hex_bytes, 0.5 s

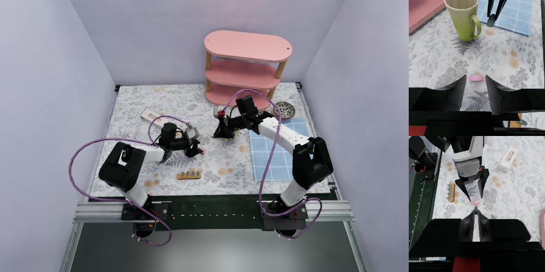R 39 792 478, -89 45 -1, 0 3 100, 6. L -35 895 474, 88 37 29, 33 -4 -94, 50. Camera 949, -1 86 51, 100 1 0

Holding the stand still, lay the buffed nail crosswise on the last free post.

8088077FD800800800FAAC87863775555802906BD5
